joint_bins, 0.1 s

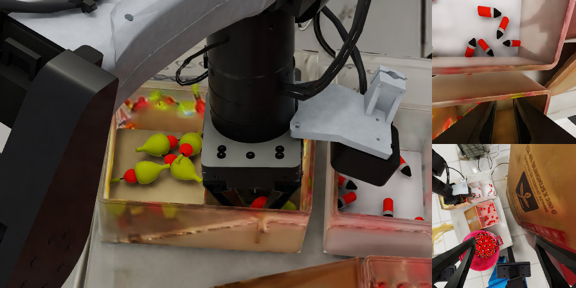R joints 15 78 98 -84 8 13, 279 -181 306, 45 -2 -89, -1 -100 1, 98. L joints -17 147 132 -80 11 60, 439 61 22, -16 -16 -98, -96 -22 19, 29. Camera 0 -3 703, 57 13 -81, 30 -95 6

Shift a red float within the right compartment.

128 128 128 128 128 128 255 129 129 139 119 128 129 63
